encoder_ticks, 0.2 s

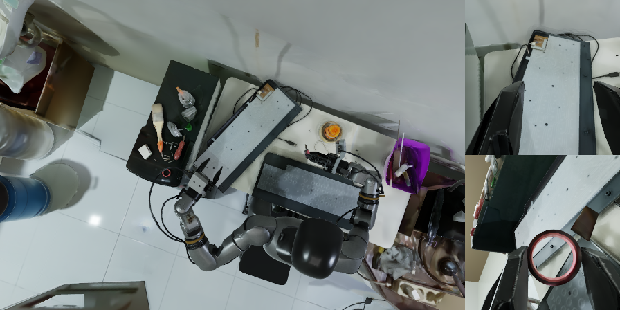R joints -47 -22 9 12 95 75 1, 289 42 145, 8 95 -31, 43 -31 -85, 33. L joints 58 40 88 -22 -68 33 -61, 128 340 236, 94 -22 -26, -22 -97 1, 44. Camera 75 248 1243, 10 5 -99, 35 -94 -1
1517,1800,2146,2190,3132,2897,2055,33,2708,2506,3044,1797,1278,2428,1359,44

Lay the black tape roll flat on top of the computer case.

1482,1845,2150,2274,3161,2904,2117,0,2622,2494,2973,1755,1308,2350,1334,45
